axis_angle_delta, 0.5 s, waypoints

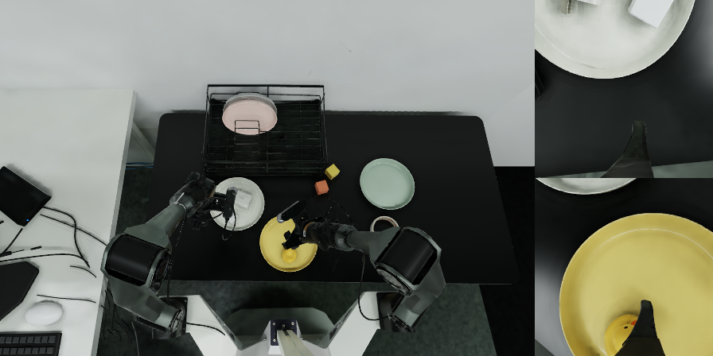R 221 -48 75, 20 29 -94, 57 -81 -13, 52. L 281 227 132, 1 17 -98, -98 18 2, 60. Camera 30 40 1094, 34 -1 -94, -3 -100 0

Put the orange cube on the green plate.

right position: 13.0 -9.9 0.9; rotation: -0.47 -0.47 -0.75 27.2; gripper: 5.7
left rotation: -0.66 0.30 0.69 0.1; gripper: 6.0
